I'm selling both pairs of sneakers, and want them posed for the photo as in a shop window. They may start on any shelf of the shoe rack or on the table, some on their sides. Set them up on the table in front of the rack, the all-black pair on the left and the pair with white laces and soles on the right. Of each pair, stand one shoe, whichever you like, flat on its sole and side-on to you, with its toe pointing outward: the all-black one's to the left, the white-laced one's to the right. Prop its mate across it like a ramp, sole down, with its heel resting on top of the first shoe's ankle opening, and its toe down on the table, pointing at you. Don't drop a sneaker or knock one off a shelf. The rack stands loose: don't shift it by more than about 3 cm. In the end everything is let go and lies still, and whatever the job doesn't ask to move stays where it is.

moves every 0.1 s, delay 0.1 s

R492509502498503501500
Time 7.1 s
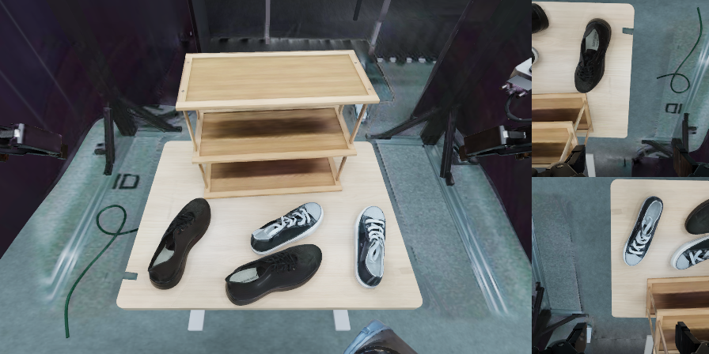C552 R588586326497588548400499496088 L406583321500587550400502497088

R484519504497506502500
R468537508494512503500
R456552511492517504500
R445564514490521505500
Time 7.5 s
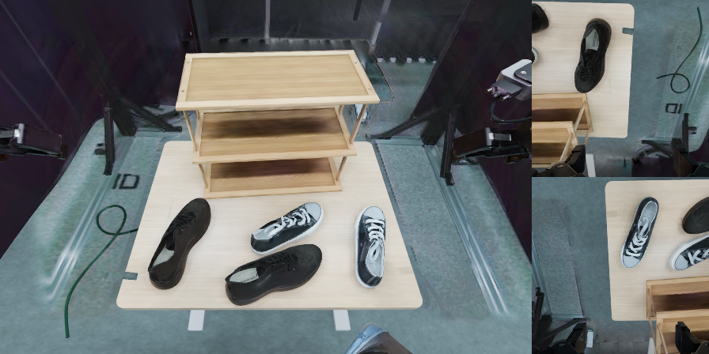C552 R585590327498589546400497501088 L406583321500587550400502497088

R438572515489523506500
R433577516488525506500
R431579516487526506500
R429580516487526506500
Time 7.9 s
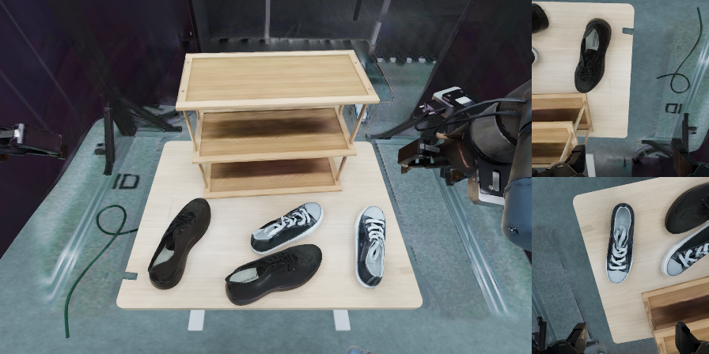C552 R571606331502593538402493520088 L406583321500587550400502497088

R429581516487526506500
R429581516487526506500
R429582516487526506500
R429582516487527506500
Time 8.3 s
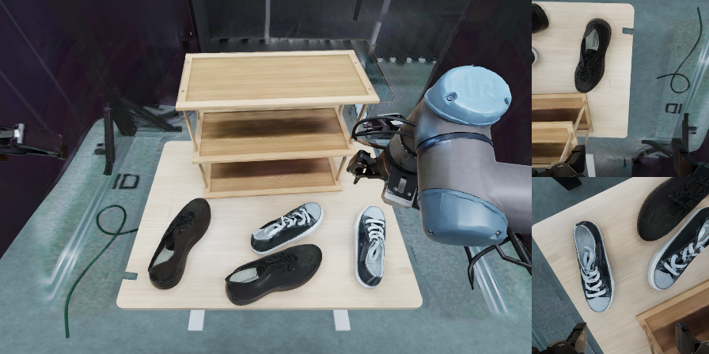C552 R554625335504596527409492542088 L406583321500587550400502497088

R428582515487527506500
R428582515487527506500
R428581516487526506500
R432576516488525506500
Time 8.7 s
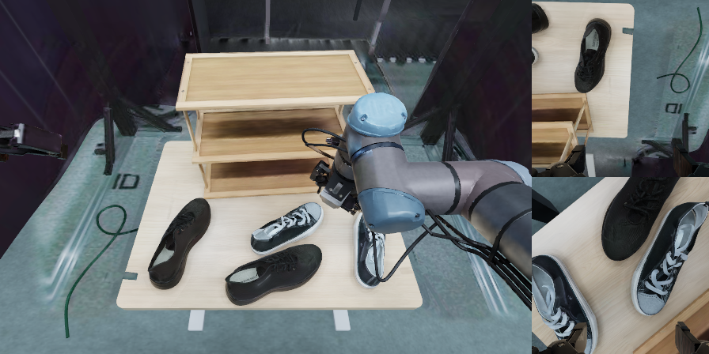C552 R537645338503599515422493562088 L406583321500587550400502497088

R436572515488523505500
R446561512490520505500
R455551510492517504500
R469535507495511503500
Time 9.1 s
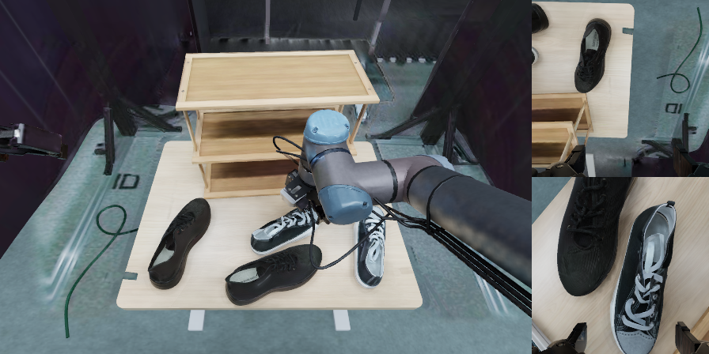C552 R522662342501600504435497576088 L406583321500587550400502497088

R480522505497507502500
R489512503498504501500
R494505502
R497502501
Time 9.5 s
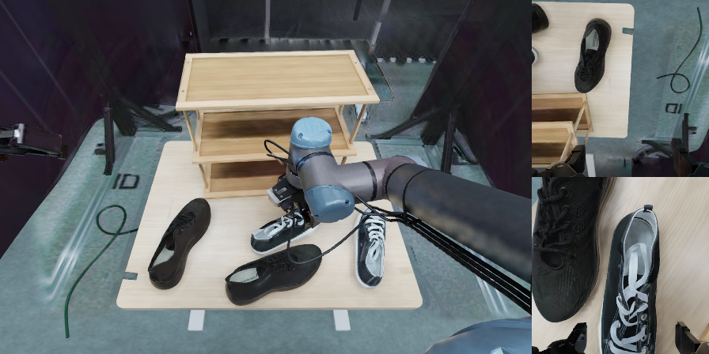C552 R517669343499600501441499581088 L406583321500587550400502497088

R498501501
hold
hold
hold
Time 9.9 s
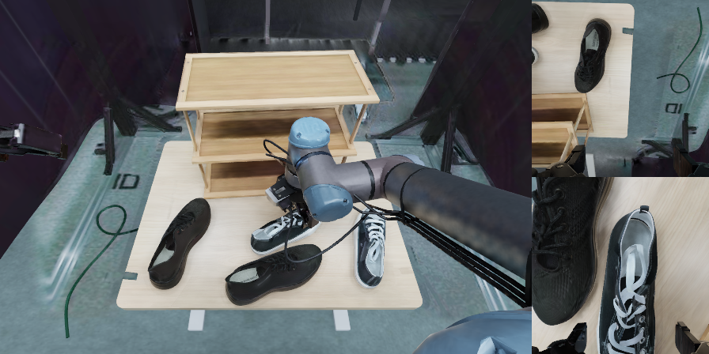C552 R516669343499600500442499582088 L406583321500587550400502497088

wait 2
R500514499
R499528498501499500500
R499540498
R499548498
R500546499
R500542499
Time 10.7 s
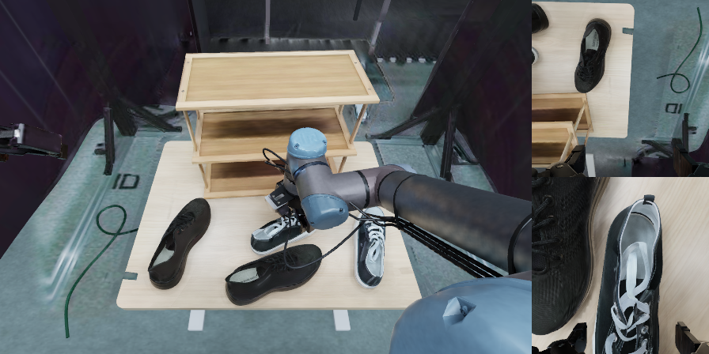C552 R516677343499600501442498581088 L406583321500587550400502497088

R500531499
R500520499
R500511499500500500460
R501505499500500500460
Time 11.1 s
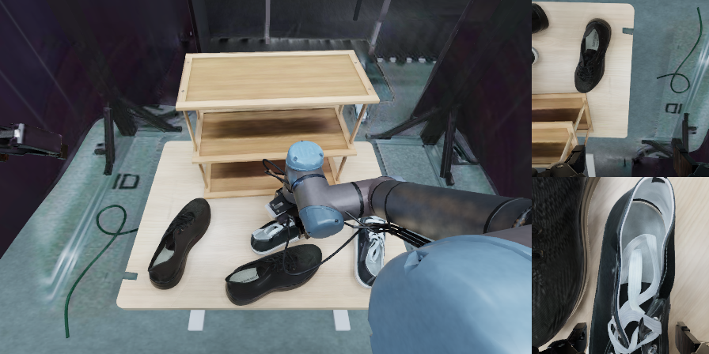C552 R515685343499600501441498581088 L406583321500587550400502497088

R501502499500500500460
hold
R501489499500500500460
R501478499500500500460
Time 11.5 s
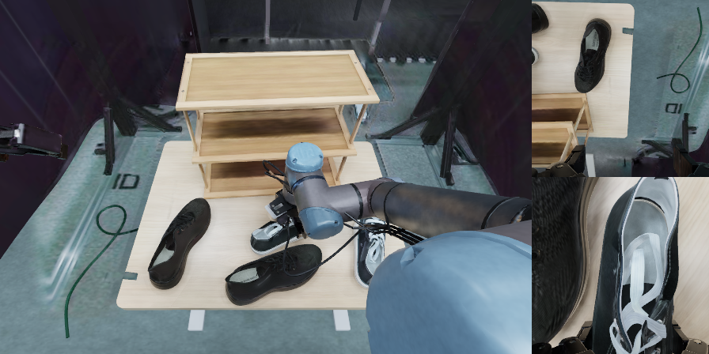C552 R515686343499600501441498581075 L406583321500587550400502497088

R500467499500500500460
R500460501
R500467501
R500476501
